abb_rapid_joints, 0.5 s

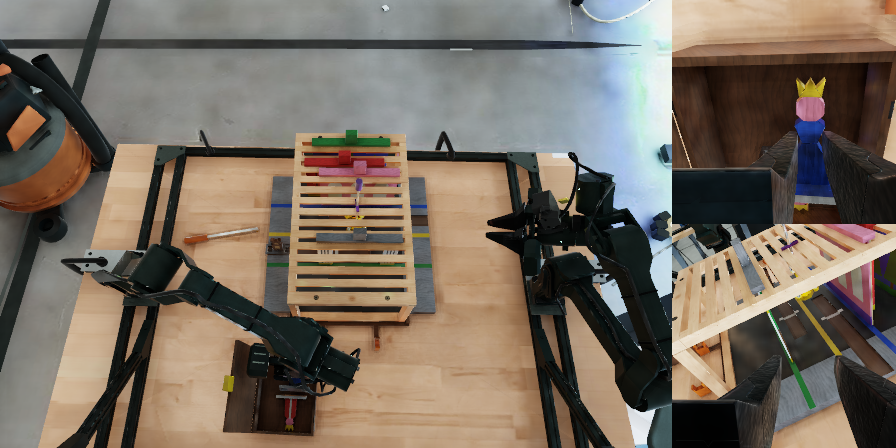R joints -75 19 29 -56 -57 -21, 72 -291 214, 18 91 -37, 90 -30 -31, 30. L joints -22 126 99 -66 9 -110, -191 95 62, -11 10 -99, -6 -99 -10, 14. Camera -297 12 1047, 41 1 -91, 2 -100 0
T_ROB_R: MoveAbsJ [-74.6,18.7,28.7,-56.4,-57.5,-20.8], vmax, fine, tool0;
T_ROB_R: g_MoveTo 30.0;
T_ROB_L: MoveAbsJ [-22.3,126.3,99.3,-65.8,8.6,-110.4], vmax, fine, tool0;
T_ROB_L: g_MoveTo 13.5;

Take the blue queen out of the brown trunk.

T_ROB_L: MoveAbsJ [-22.3,126.0,100.9,-66.8,8.1,-109.4], vmax, fine, tool0;
T_ROB_L: g_MoveTo 7.2;
